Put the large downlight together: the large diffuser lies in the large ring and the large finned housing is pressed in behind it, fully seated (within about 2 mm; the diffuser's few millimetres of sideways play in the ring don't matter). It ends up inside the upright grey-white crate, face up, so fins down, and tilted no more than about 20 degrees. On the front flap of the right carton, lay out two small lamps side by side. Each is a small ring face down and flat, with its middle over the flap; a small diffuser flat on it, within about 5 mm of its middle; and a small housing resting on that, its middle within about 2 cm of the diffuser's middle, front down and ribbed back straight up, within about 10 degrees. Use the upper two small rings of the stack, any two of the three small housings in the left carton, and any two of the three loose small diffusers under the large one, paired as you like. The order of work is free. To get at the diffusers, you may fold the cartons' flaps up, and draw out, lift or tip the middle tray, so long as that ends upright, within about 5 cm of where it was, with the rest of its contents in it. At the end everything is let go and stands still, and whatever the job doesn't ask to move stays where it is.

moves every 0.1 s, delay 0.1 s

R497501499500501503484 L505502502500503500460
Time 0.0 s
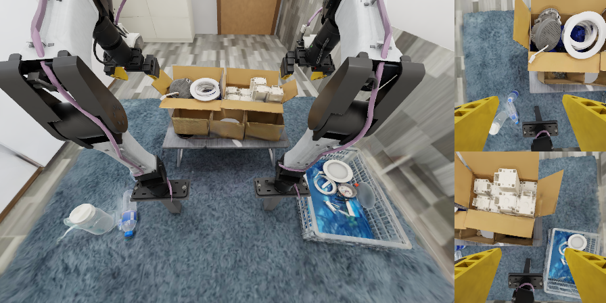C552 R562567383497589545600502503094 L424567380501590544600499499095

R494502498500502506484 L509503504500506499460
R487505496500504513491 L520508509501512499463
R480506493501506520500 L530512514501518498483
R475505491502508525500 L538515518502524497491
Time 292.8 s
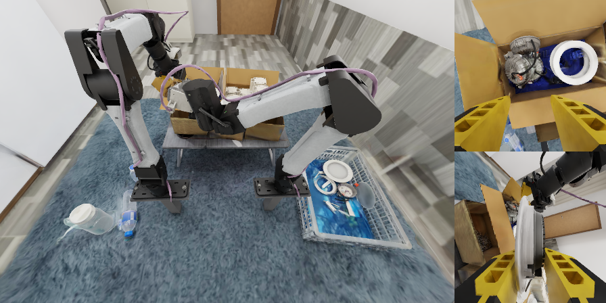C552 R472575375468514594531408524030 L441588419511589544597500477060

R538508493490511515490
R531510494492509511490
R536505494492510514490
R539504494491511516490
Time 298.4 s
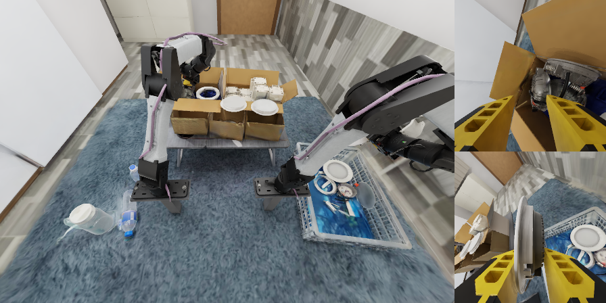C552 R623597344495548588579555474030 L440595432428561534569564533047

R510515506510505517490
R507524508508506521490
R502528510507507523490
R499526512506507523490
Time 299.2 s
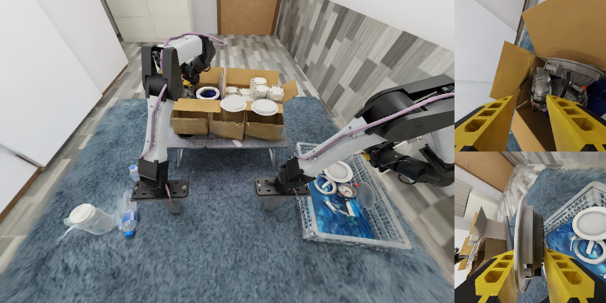C552 R629615344493547588560572466030 L440595432428561533569565532047

R489541514503505529490
R488537513502505527490
R486539513502505528490
R486535513501504526490
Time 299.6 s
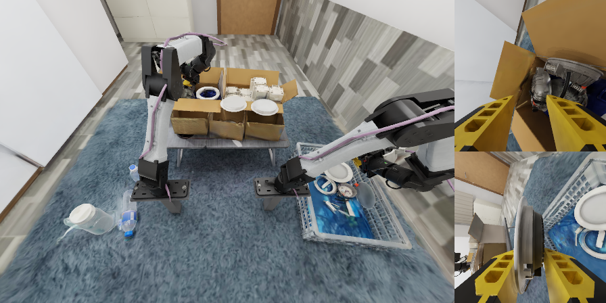C552 R630627345489547588544581462030 L440595432428561533569565532047

R485531512502504525490
R485528512502503523490
R486522511502503521490
R487518511503503519490
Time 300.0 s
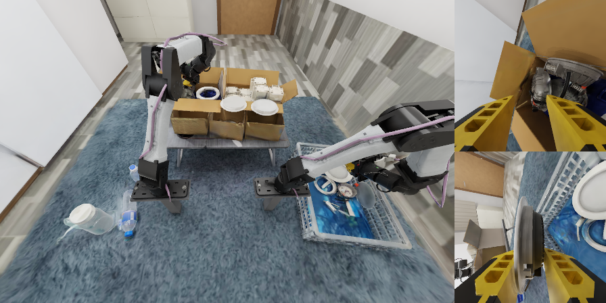C552 R630637346486547587530586459030 L440595432428561533569565532047

R487515511503502518490
R487512510503502516490
R487510510503501516490
R486506510504501514490
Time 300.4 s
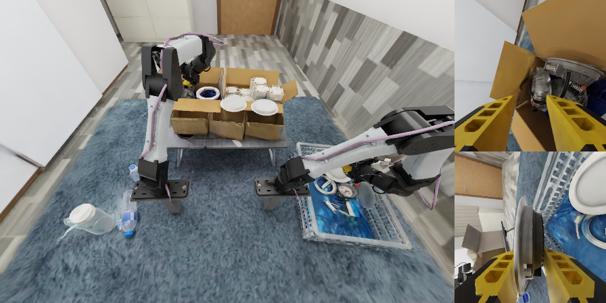C552 R630642347485547587523587457030 L440595432428561533569565532047

R485507510504500514490
R483507510504500515490
R484507510504500515490
R483507510504501515490
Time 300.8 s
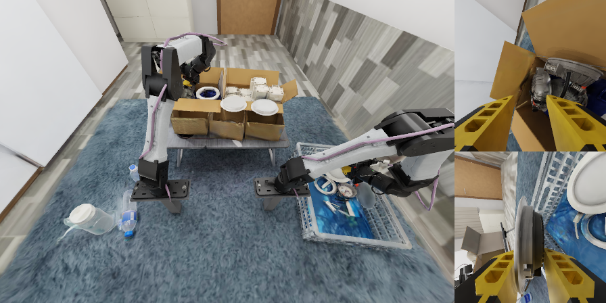C552 R631644347484547587521588456030 L440595432428561533569565532047

R483504510504501514490
R483502509504500513490
R482501509504500513490
R482501509504500512490
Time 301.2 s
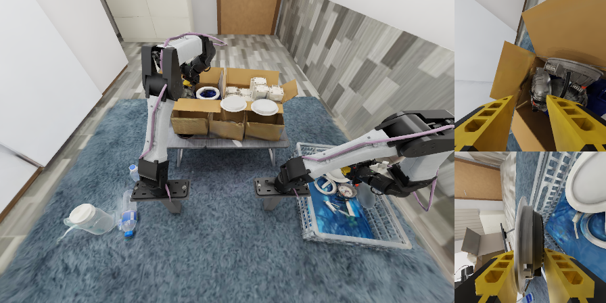C552 R631645347484547587519588456030 L440595432428561533569565532047

R482501509504500512490
R482501509504499512490
R481501509504499512490
R481501509504499512490
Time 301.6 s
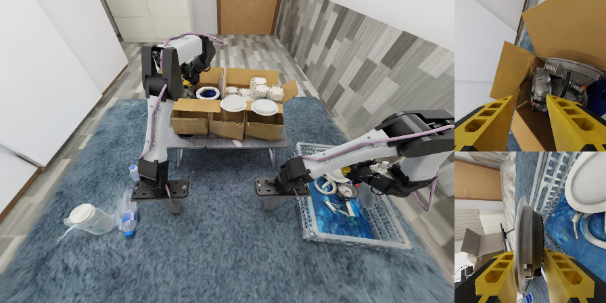C552 R632645347484547587519588456030 L440595432428561533569565532047

R481500510505499512490
R481500510505499512490
R481500510505500512490
R482500509505500512490
R482500509505500512490
R481500509505500512490
R481500509505500513490
R481500509505500512490
R481500510505500512490
R481500510505500512490
R481500509505500513490
R481500509505500513490
R481500510505499513490
R481500509505500513490
R481500509505500513490
R481500510505499513490
R481500509505500513490
R480505511505500513490
R479510513505500513490
R476523517505500513490
R474534520505500513490
R471542522505500513490
R472545523505500512490
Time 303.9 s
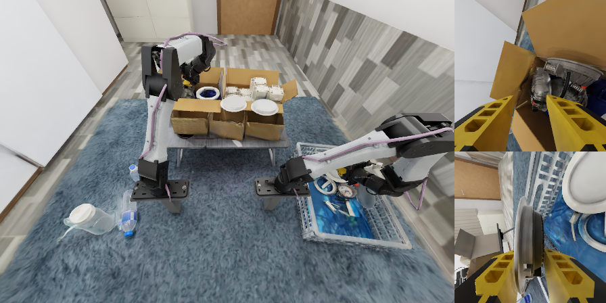C552 R631653349483548586518587455030 L440595432428561533569565532047

R477531519506501511490
R479529518506501510490
R479528517506502509490
R478522515507501510490
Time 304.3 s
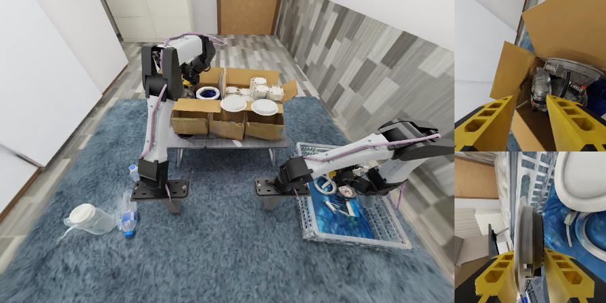C552 R629664353482549585518587454030 L440595432428561533569565532047

R475522515507501511490
R476520513507501511490
R478514512507501511490
R477513512508501511490
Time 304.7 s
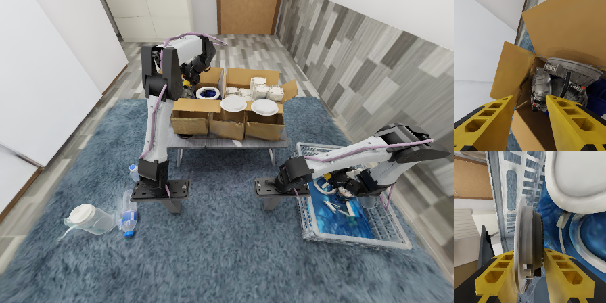C552 R628673354483550585518587453030 L440595432428561533569565532047

R479511512508501511490
R479510513508501510490
R479509513508501511490
R478506513508500511490
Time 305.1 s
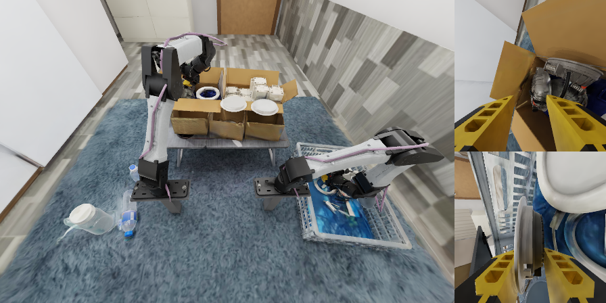C552 R627677354483550585518586453030 L440595432428561533569565532047

R478505512508500511490
R477504511508500511490
R476504511508501511490
R476503511508501512490
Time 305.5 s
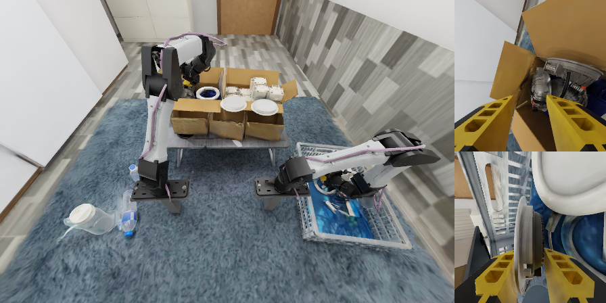C552 R627680355483550585518586453030 L440595432428561533569565532047

R476502511508500512490
R476500511508500512490
R476498511508500512490
R475497511508500512490
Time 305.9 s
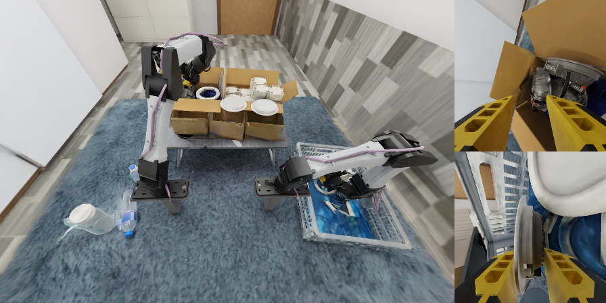C552 R628682355483550585518586453030 L440595432428561533569565532047

R476497511508500512490
R476497511508500512490
R476497511508500512490
R475497510508500512490
R475497510508500512490
R477496509507500511490
R481494508507501510490
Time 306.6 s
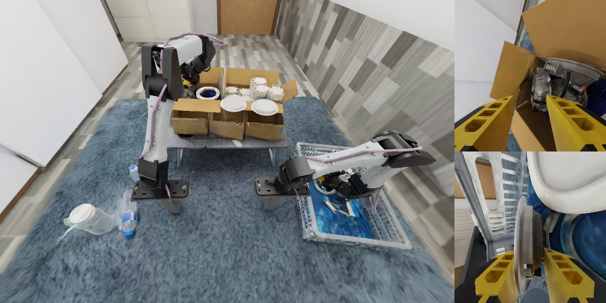C552 R626683356482549585517587454030 L440595432428561533569565532047

R482493507507501509490
R482494507507501509490
R482494507507501509490
R482494507506501509490
R482494507506501509490
R482494507506501509490
R482494507506501509490
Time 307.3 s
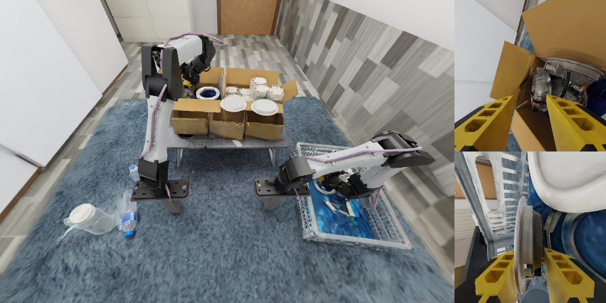C552 R626683356482548586516587454030 L440595432428561533569565532047

R482494507506501509490
R482494507506500509490
R482494507506500508490
R483494507506500508490
R483494507506500508490
R483494507506500508490
R483494507506501508490
R483494506506501508490
R484495506506501508490
R487495505505501507490
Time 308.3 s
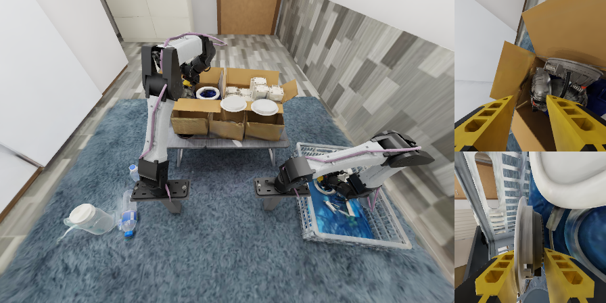C552 R625682357481547586515588455030 L440595432428561533569565532047

R487498504505501507490
R487500504505500507490
R487503504505500507490
R488505504504500506490
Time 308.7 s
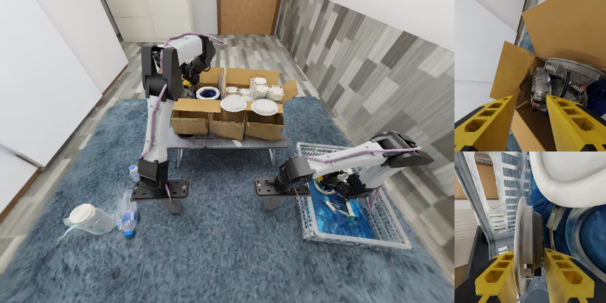C552 R624683357481546587514589456030 L440595432428561533569565532047

R489503504504501506490
R490503504504501505490
R491505504504501505490
R492505504504501504490
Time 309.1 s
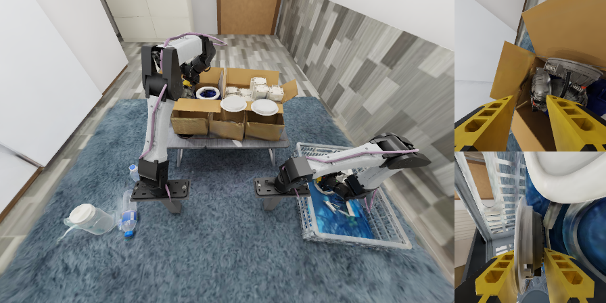C552 R624685357480546586513589456030 L440595432428561533569565532047

R492505504504501504490
R492505504504501504490
R492505504504501504490
R492508504504500504490
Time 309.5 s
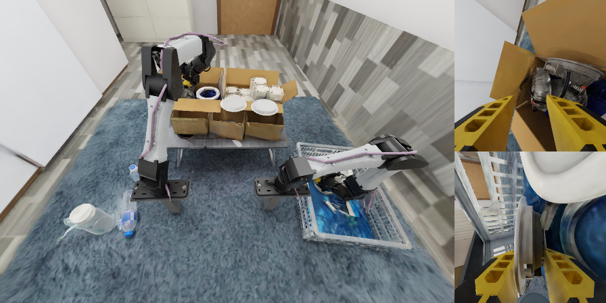C552 R623686357480545587512589457030 L440595432428561533569565532047

R500500500500500500490
R500500500
hold
hold
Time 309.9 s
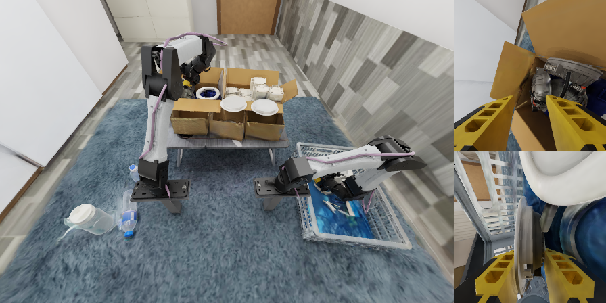C552 R624687357481543588511590458030 L440595432428561533569565532047

R499500499499500500514
R499500499499500500513
R499500500499500500511
R497499499
R497499499
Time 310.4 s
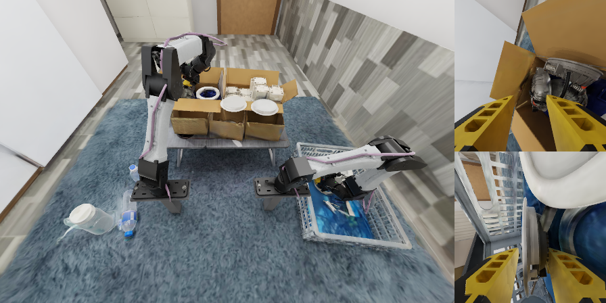C552 R624687357481543588513590458041 L440595432428561533569565532047

R496499499
R496499499
R496499499
R496498497
R497498495
R499497491
R500497487
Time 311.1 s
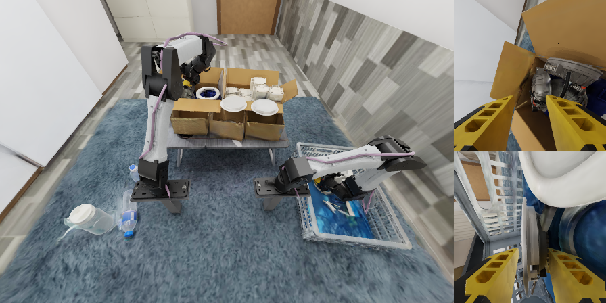C552 R624687357481543588512590458041 L440595432428561533569565532047

R503495482
R504494478
R502492475
R500489474
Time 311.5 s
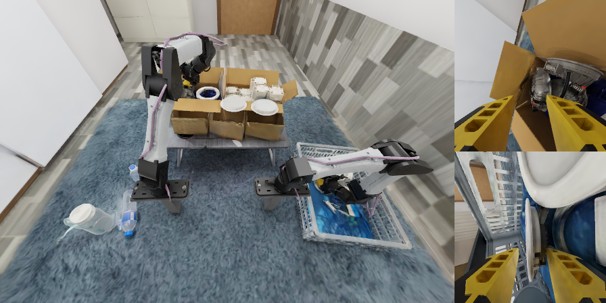C552 R626686352482544588512590458041 L440595432428561533569565532047

R497477478500497502500
R496466482500497502500
R495455489499497502500
R496448494499497501500
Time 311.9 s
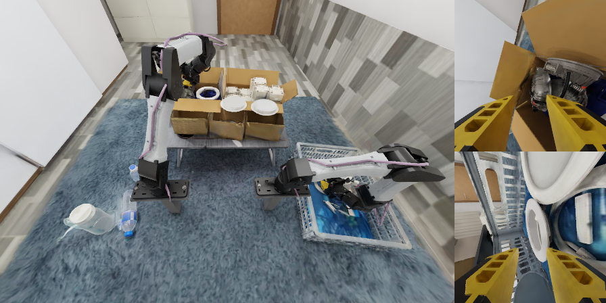C552 R627680346483543588512590458041 L440595432428561533569565532047

R494448496499497502500
R493464497499498503500
R491467497499498504500
R489465497499498505500
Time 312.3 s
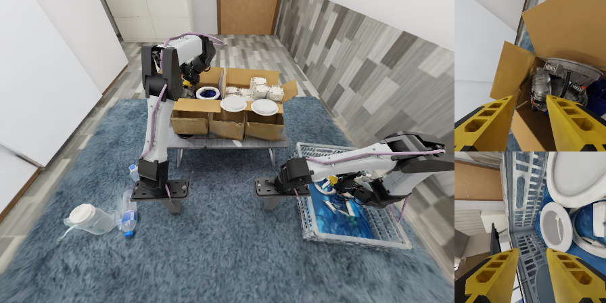C552 R629665346483544588515590459041 L440595432428561533569565532047

R490457497499499504500
R493463497499499503500
R494461497
R493461497499499504500
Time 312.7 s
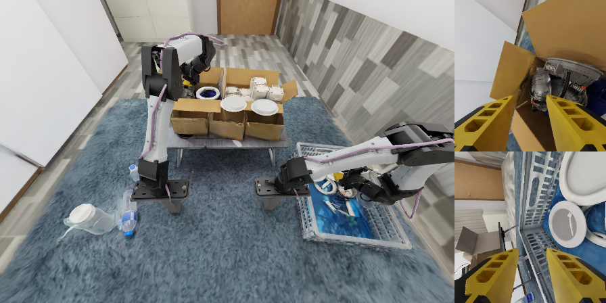C552 R628653345482544588515590459041 L440595432428561533569565532047

R491456498499499504500
R492463498499499504500
R488463499498498503540
R483463501497496502540
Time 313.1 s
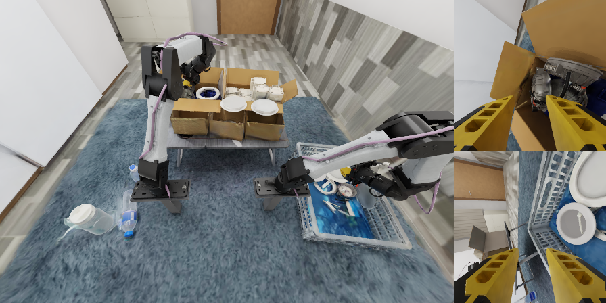C552 R629641345483544588516590459051 L440595432428561533569565532047

R481462502496495501534
R477461505494493497514
R470464508492490494508
R467471509491489495500
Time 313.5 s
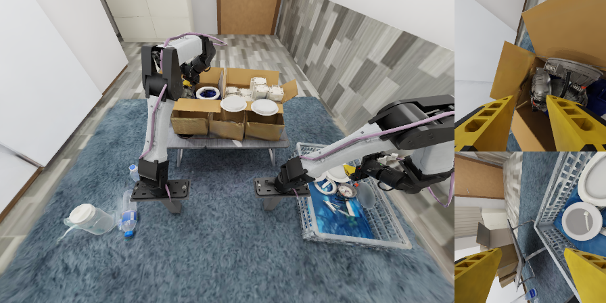C552 R626629346483547586522587456094 L440595432428561533569565532047

R467473509490489494500
R468474508489489493500
R469477507489490494500
R468476508489489493500
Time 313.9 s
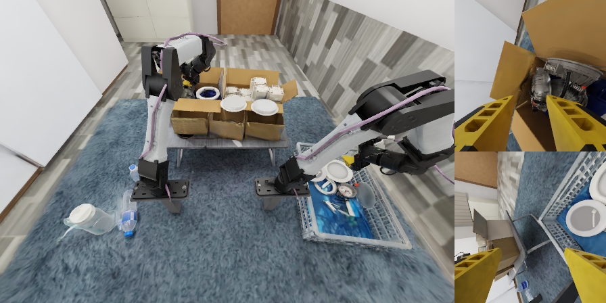C552 R617619350479556580537580453094 L440595432428561533569565532047

R468476507488490492500
R469479506488491494500
R469477506488491493500 L500504500498501499500
R469477505488491493500 L500507500495501499500
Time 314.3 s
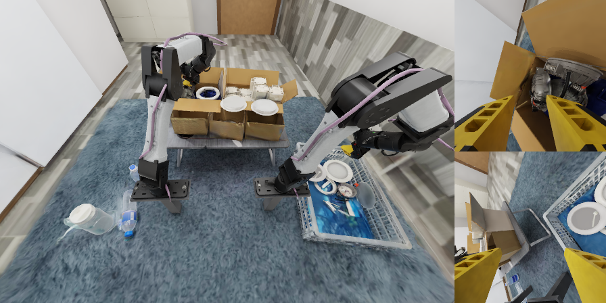C552 R609609355479566572552570452094 L440595432428561533569565532047

R471480504488491493500 L500509500494501498500
R472478504488491492500 L499515500489502497500
R476478504488492492500 L499522499485503497500
R481479503489494492500 L498525498484503498500
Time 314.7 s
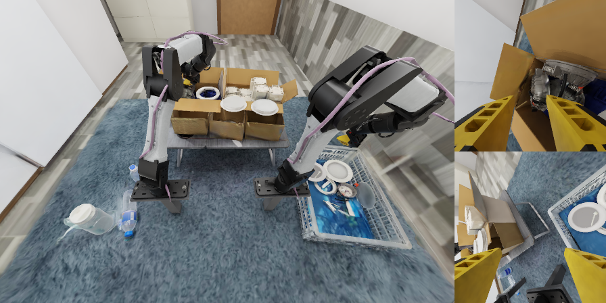C552 R599601358478574564564560453094 L441595433429562533570564530047

R485481502490495493500 L494525497486502498500
R488485500491497494500 L491522497488501499500
R491488500492497495500 L491518498491501499500
R496492499494499496500 L494515498493501499500
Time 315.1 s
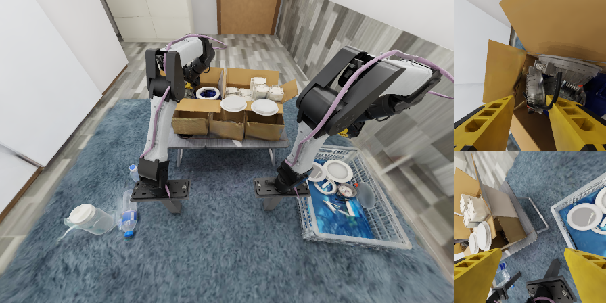C552 R593595360479579557572552454094 L440599433430566528571566523047

R498492499495499496500 L495516499494501499500
R498493499495499496500 L495517499494500499500
R498491500496499495500 L494518499494500499500
R499492500497499495500 L494517498494500499500
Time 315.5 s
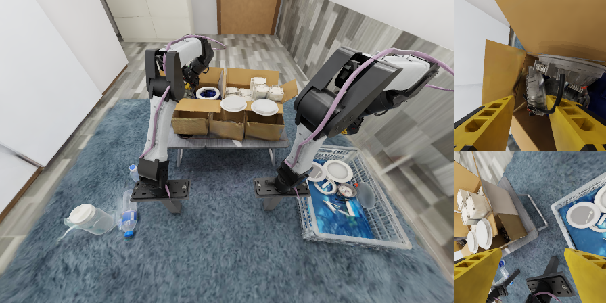C552 R591594361479582554574549454094 L439600433430566528572566522047

R500492499497499495500 L494518499494500499500
R499492500496499495500 L494519499494500499500
R500492501496499496500 L494519499494500499500
R500492501497499496500 L494519498494500499500
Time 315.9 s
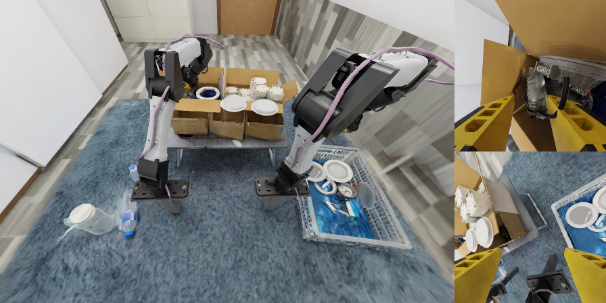C552 R590592361480583552576546455094 L438601434431567527572566521047

R502494499498500496500 L495519498494500500500
R503496498498500497500 L496517498494500500500
R503496498498500497500 L497516498494500499500
R503497499498500497500 L497515498494500499500
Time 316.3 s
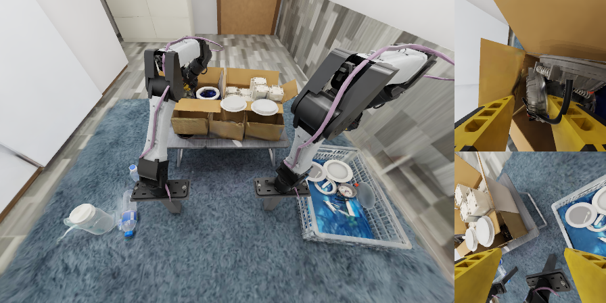C552 R589591361481584551577545455094 L437602434430567527572566521047

R504496500499501497500 L497514498495500499500
R504496500499501497500 L496512498495500499500
R504496500499500497500 L496511497496500499500
R504496500499500497500 L497511497496500499500
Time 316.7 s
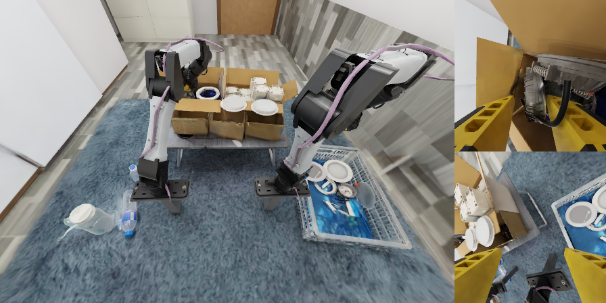C552 R589591361480584550577545454094 L437603434430567526572567520047

R504496500499500497500 L497511497496500499500
R504496500499500497500 L497511497496500499500
R504496500499500497500 L497511497495500499500
R504496500499500497500 L497511497495500499500
R504496500499500497500 L497511497496500499500
R504497500499500497500 L497510497496500499500
R504497500 L497511497495500499500
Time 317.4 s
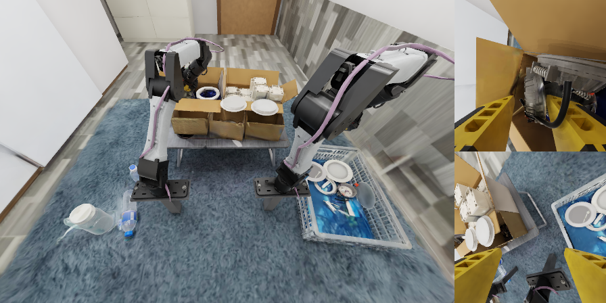C552 R589591361481584550577544454094 L437603434430567526572567520047

R503499499 L497511497496500499500
R502500499 L497510497496500499500
L497511497496500499500
L497511497495500499500
L497510497496500499500
L497511497496500499500
L497511497496500499500
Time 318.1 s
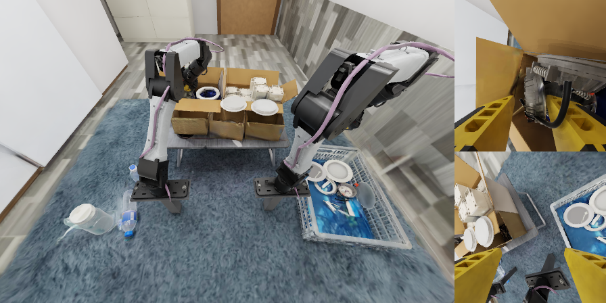C552 R589590361482585550578543454094 L437603434430567526572567520047

L497511497496500499500
L497510497496500499500
L497511497495500499500
L497510497496500499460
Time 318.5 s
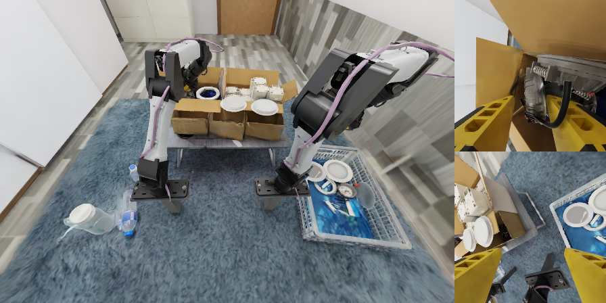C552 R589590361482585549578543454094 L437603434430567526572567520047

L497510497496500499460
L497510497496500500475
L497507498497500500476
L497507498497500500476
